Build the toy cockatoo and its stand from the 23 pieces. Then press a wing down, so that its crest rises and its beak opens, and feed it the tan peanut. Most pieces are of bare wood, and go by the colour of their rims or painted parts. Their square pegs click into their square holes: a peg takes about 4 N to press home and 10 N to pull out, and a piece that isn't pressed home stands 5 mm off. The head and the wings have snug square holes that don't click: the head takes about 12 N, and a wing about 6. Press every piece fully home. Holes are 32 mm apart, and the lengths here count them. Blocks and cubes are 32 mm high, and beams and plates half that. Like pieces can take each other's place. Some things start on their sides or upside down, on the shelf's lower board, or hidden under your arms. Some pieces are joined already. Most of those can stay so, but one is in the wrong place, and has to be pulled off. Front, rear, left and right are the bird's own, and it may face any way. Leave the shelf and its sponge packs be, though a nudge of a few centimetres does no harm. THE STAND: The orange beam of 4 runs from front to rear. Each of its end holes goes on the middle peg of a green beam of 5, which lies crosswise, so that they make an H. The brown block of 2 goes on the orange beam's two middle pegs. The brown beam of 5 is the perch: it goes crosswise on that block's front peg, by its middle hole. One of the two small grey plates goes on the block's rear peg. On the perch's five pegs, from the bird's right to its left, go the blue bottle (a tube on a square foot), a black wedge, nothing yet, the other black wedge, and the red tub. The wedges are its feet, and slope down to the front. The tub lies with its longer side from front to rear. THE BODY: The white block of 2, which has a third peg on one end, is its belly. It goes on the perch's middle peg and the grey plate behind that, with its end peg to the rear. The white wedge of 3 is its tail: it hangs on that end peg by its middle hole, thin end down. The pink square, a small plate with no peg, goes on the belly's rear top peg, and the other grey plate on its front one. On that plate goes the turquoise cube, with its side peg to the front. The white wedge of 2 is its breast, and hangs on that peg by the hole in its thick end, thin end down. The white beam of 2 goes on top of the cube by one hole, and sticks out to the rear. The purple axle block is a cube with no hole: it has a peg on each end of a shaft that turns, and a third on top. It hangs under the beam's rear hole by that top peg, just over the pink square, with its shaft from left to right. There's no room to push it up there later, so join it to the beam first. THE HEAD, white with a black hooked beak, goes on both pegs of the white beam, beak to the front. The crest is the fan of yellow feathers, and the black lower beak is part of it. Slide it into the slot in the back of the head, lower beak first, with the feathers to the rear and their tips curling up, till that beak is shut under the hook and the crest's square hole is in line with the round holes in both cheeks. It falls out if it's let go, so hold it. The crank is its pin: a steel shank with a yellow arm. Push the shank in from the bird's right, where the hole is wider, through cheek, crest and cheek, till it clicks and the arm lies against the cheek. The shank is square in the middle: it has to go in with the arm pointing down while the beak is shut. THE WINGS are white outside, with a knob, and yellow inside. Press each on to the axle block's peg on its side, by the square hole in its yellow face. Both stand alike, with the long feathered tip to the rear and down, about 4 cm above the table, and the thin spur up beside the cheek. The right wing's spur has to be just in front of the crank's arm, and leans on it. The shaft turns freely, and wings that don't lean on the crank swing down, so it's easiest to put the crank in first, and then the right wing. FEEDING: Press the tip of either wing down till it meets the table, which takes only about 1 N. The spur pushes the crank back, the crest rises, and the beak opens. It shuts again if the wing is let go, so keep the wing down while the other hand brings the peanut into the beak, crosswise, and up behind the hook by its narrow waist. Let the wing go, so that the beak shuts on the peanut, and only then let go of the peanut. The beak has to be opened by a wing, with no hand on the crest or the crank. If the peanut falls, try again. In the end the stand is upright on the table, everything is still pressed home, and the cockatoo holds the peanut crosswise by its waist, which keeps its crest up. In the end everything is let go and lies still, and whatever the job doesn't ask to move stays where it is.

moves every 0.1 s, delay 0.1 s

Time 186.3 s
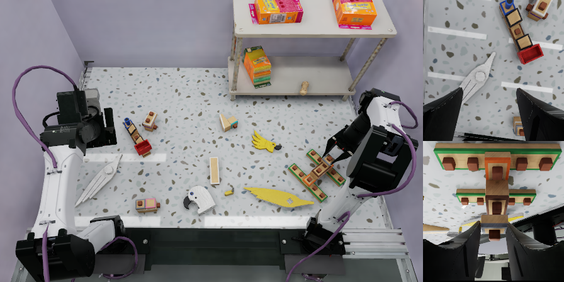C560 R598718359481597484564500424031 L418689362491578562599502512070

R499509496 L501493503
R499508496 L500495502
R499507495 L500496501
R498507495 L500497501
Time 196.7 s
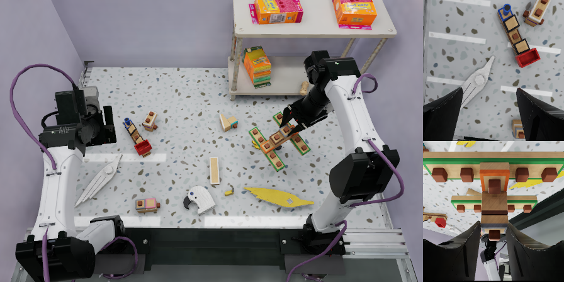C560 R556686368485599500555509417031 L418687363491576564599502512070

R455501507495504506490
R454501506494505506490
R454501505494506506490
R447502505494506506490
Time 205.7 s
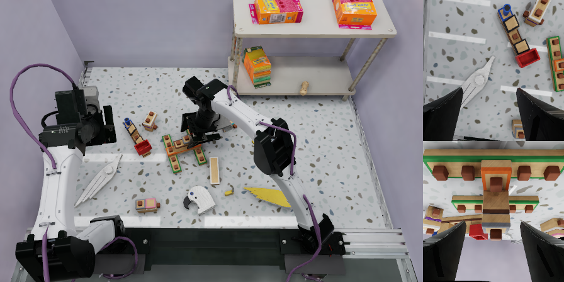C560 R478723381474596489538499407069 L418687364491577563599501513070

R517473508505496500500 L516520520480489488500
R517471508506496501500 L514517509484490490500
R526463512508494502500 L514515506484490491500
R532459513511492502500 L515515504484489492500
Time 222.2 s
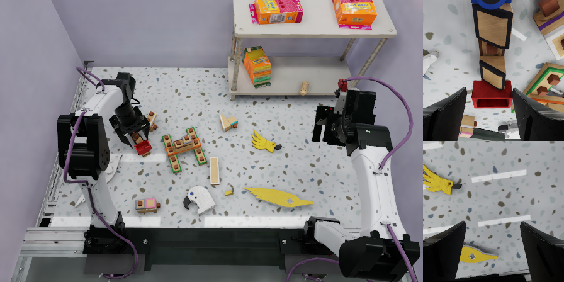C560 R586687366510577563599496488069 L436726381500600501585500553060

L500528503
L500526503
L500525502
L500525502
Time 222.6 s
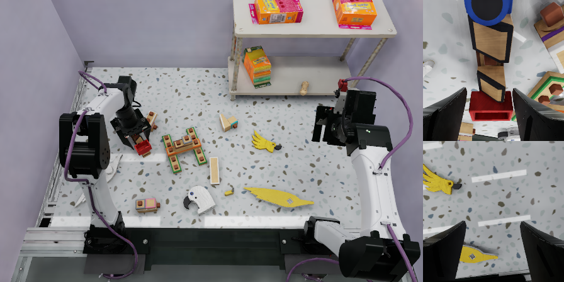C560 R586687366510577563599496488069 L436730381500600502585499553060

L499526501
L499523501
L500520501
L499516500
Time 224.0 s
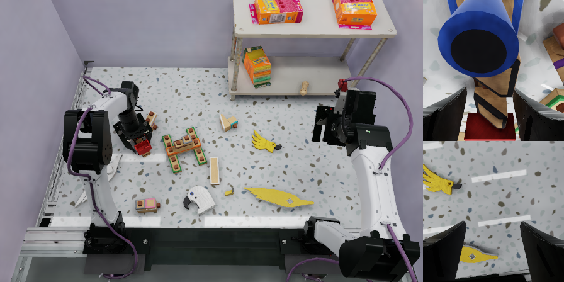C560 R586687366510577563599496488069 L436737381500600499585501553060

hold
hold
L500499501500500500460
L500499501500500500460
L500499501500500500460
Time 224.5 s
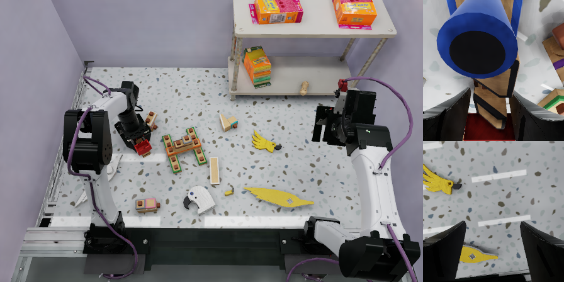C560 R586687366510577563599496488069 L436737381500600500585501553050

L500499501500500500460
L500499502500500500460
L500499502
L500499502
L500499503
L500499502
L500499503
L500499503
L500499503
L500499503
L500499502
L500499502
L500499503
L500499502
L500499503
L500499502
L500499503
L500499503
L500499502
L500499502
L500499502
L499499502
L500499502
L500499503
L500499503
L500499503
L500499502
L500499503501500500514
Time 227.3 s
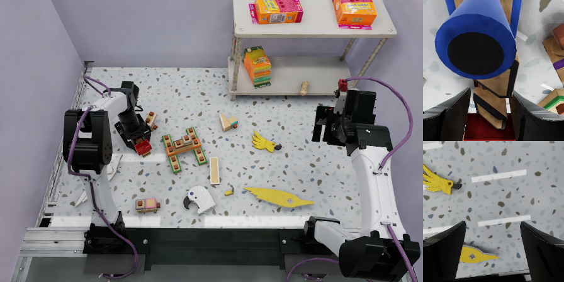C560 R586687366510577563599496488069 L436737381500600499585501553050

L500499502501500500511
L500499502501500500511
L500498503
L500498503
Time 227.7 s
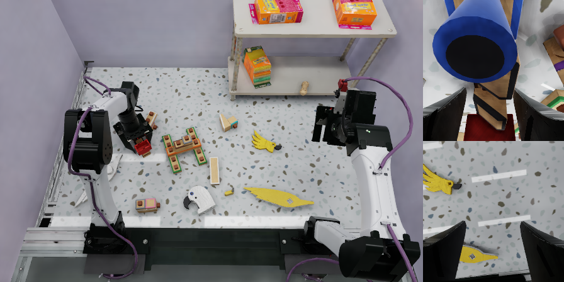C560 R586687366510577563599496488069 L436738381500600499585501553061

L500498503
L498498505
L496497508
L497497508
L497497506
L498497502
L498497501
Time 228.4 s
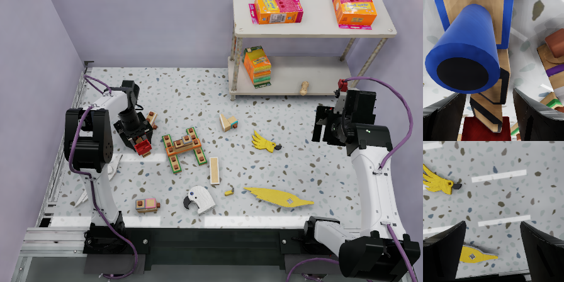C560 R586687366510577563599496488069 L436738383500600500585500553061

L499497501
L498497501
L499497501
L498497501
L499497501
L499497501
L498497501
L498497501
L498497501
L499497500
L498497500
L499497500
L499497500
L499497500
L498497500
L499497500
L499497500
L499497500
L499497500
L499497500
L499498500
L499498499
L499498499
L499498499
L499498499
L499498499
L499498499
L499498499500500500460
L499498500501500500460
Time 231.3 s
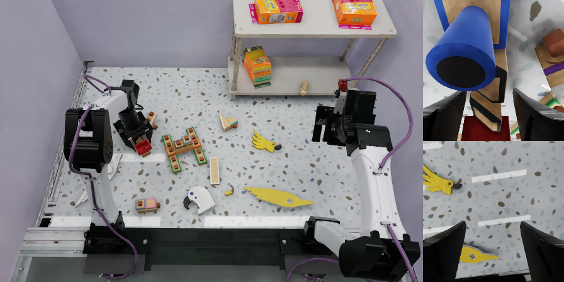C560 R586687366510577563599496488069 L436737383500600500585500553056

L499499500501500500460
L499499500501500500469
L499499500501500500469
L499499500501500500469
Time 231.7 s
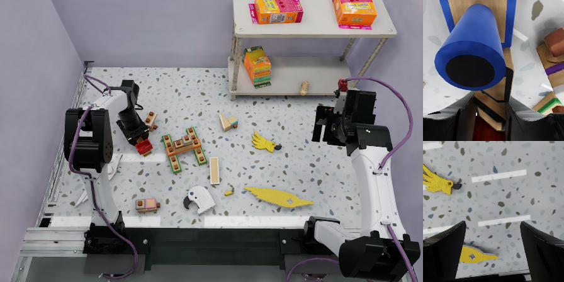C560 R586687366510577563599496488069 L436737383500600500585501553031

L499498501
L500499500
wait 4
R489504509503495501490 L500491500
R477508519506490501490 L500484500
R470511525508486502492 L500478501
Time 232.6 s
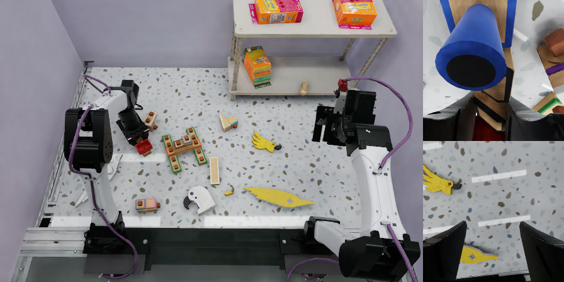C560 R585687366510577564599496489064 L435737383500600500585501553031

R462511528510483502500 L502465500
R460510530512482503500 L503454502
R461508529512483503500 L504449501
R457507527512482503500 L511447498502502500490
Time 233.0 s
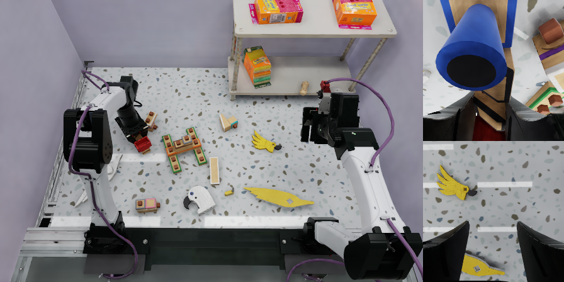C560 R575692372499573569600498503060 L435731384500600499585501553031

R455506525513482503500 L518448494500503500490
R456505522513482503500 L521454491499504500490
R455505517513482504500 L530458489499505500490
R455503515513482504500 L535460486499505500490
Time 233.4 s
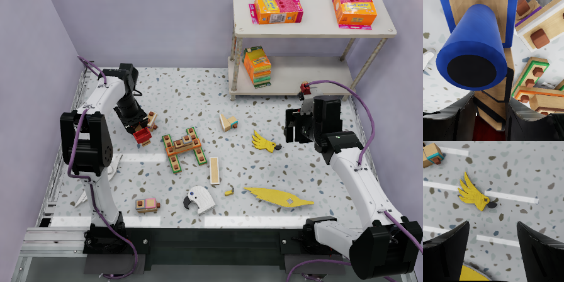C560 R563696376486566573598500519060 L439719385500600501587500550031

R454503513513482505500 L537461485500504500490
R452503509513481505500 L540462484501505500490
R452502507513481505500 L541464482501505500490
R453502504513482505500 L540466481501505500490
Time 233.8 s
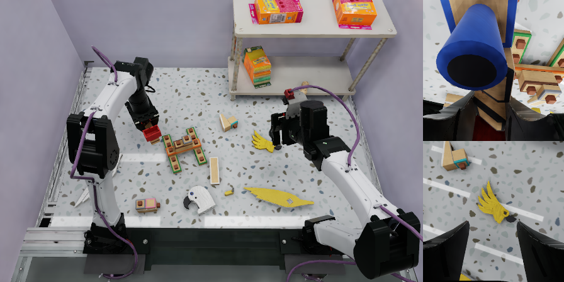C560 R551699378472559575594501534060 L450711382500600500590500543031

R452500501513481505500 L541470479501505500490
R453500497513481506500 L541474477501505500490
R454499495513482506500 L540477475501505500490
R452499490513481507500 L535487477502504500490
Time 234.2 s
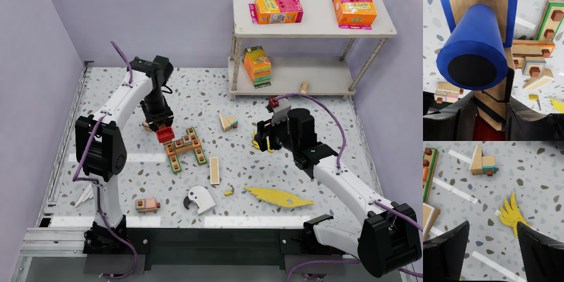C560 R539702376457552574587501550060 L463706377499600499594501535031

R451498487513480507500 L530496479503503500490
R456497487513482507500 L523501483503501500490
R459496484513482507500 L515512488
R463495484512483507500 L510518494
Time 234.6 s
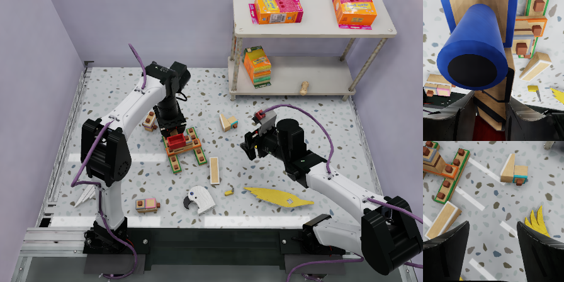C560 R527705371442543569577501564060 L471705370499600499596501529031

R469493486510486506500 L506517498503499499490
R473492487509488505500 L506513501504499499490
R477493488509489505500 L506508502504499499490
R479495487508490504500 L506506502504499499490
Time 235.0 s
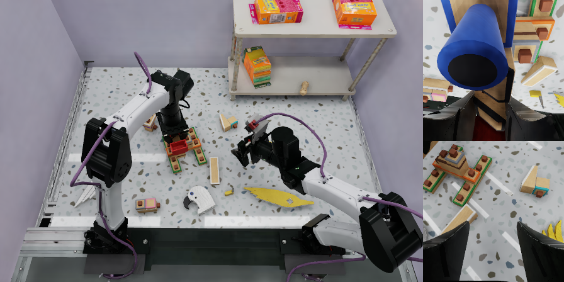C560 R519705367433536565569499572060 L472712369499600498596502530031

R482497488506490504500 L505504500503499499490
R484496489506492503500 L504503499
R486496491505492503500 L503502498
R488497491504493503500 L503501498
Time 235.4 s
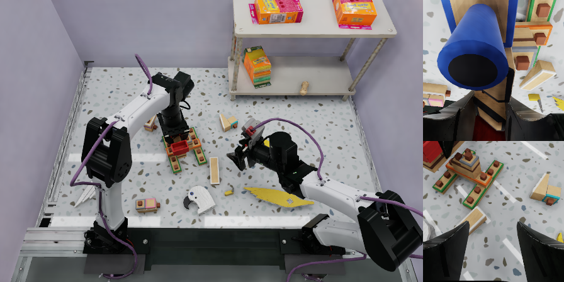C560 R515705363428532562564498576060 L473714370499600499595501530031

R488497491504494503500 L503501497
R488498491504494502500 L503500498
R489498491503494502500 L503499497
R491498494503495502500 L503498498
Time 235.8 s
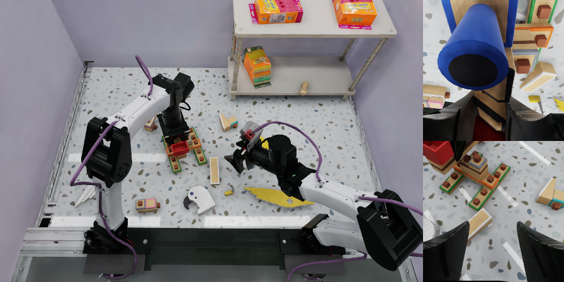C560 R513705361425529559561498579060 L473715370499600499595501530031

R493499495503496502500 L503498497
R494499495503496501500 L503498497
R494499495502496501500 L503498497
R494498496502496501500 L503497497
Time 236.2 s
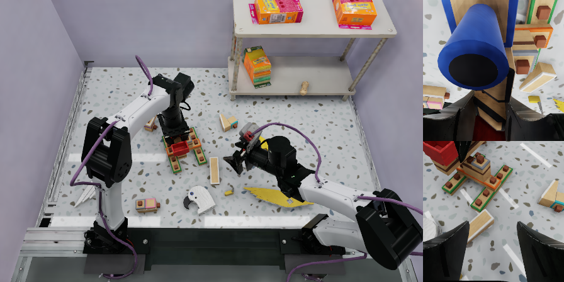C560 R513705361424528559561497579060 L473715370499600500595501530031

R494498496502497501500 L503497497
R495498496502497501500 L503497497
R495498496502497501500 L503497497
R495499497502497500500 L503497497
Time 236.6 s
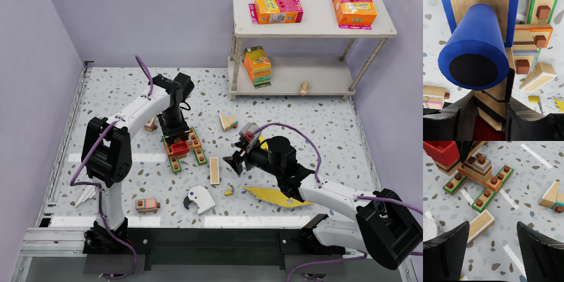C560 R512705361424528558560497580060 L473715370499600500595501530031

R496499497502497500500 L502497497
R496499497502497500500 L501497498
R495499497501497501500 L500498500
R495499497
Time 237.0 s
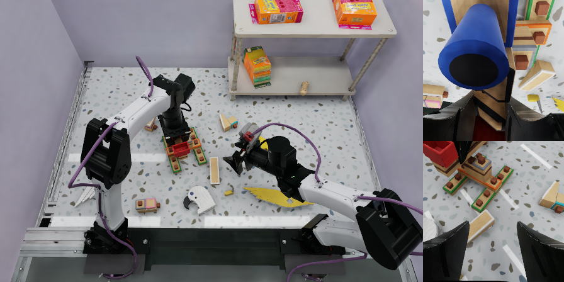C560 R512705361424527558560497580060 L474714369500600500595500530031

R495499497
R496499497
R496498497
R496499497
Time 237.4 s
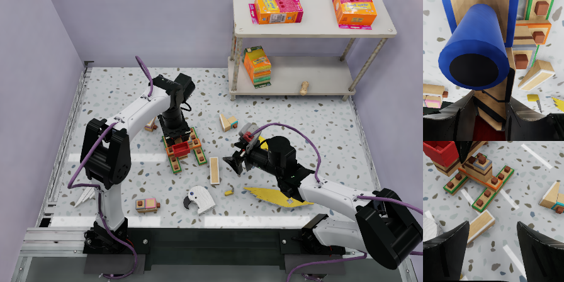C560 R512705361423527558560497580060 L474714369500600501595500530031

R497499497
R497499498
R497499497
R497499497
R497499498
R497500498
R497499497
R497499498
R497499498
R497499497
R497499497 L500503500
R497500498 L500506501
R497499498 L500507501
R497499498 L501507501
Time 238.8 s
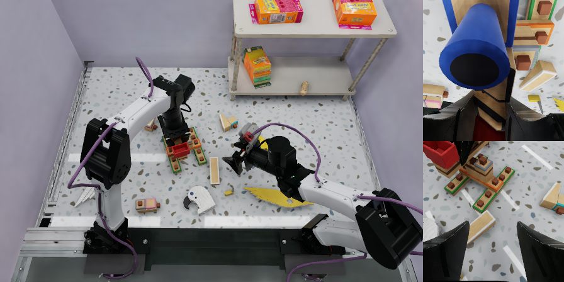C560 R512704360423527558559497581060 L474715369500600500595500530031

R497499497 L501507502
R497499497 L502508503
R497499497 L504508503
R497499498 L504507503
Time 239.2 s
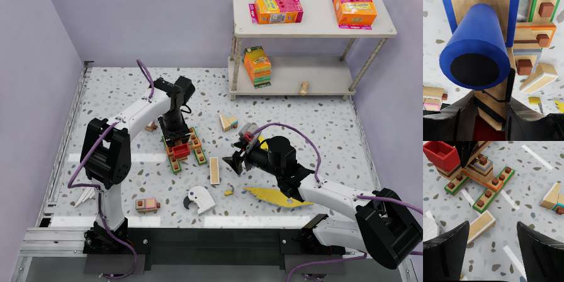C560 R512705360423527558559497581060 L474717369500600500595500530031

R497499497 L503506502
R498499498 L502506501
R498500498 L502506500
R498500498 L502506500
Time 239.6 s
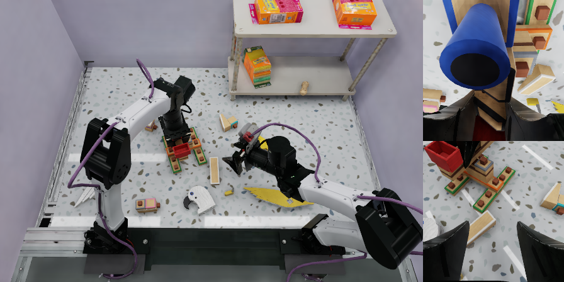C560 R512704360423527557559497581060 L474717369500600501595499531031

R498500498 L502506500
R498500498 L501506499
R498500498 L501506499
R498500498 L501506500
R498500498 L501506500
R498500498 L501505500
R498500498 L501505500
L501505500
L501505500
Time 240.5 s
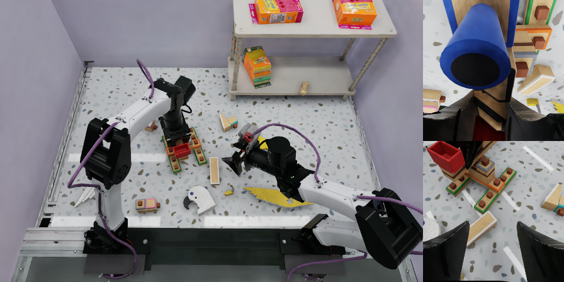C560 R511704360422526557558497581060 L474717369500600502595499531031

L501505500
L501505500
L501505500
L500505500
L500505500
L500505500
L500505501
L500505500
L500504500
L500503501
L500503501
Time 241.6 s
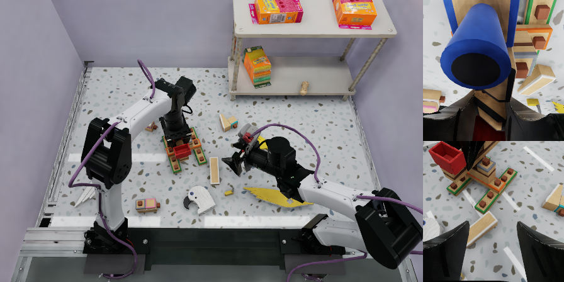C560 R511704360422526557558497581060 L474718369500600501595500530031

L500503501
L500503501
L500503501
L500502501
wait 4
L500500502
L500500502
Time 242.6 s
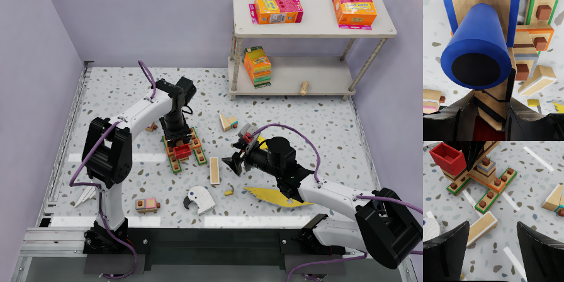C560 R511704360422526557558497581060 L474718369500600500595500530031

L500499502
L500498502
L500499502
L500499502
L500499502
L500499502
L500499501
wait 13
L500500501
L500501500
L500503500499500501490
L500504500
L500505500
L500506500
L500506499
L500505499
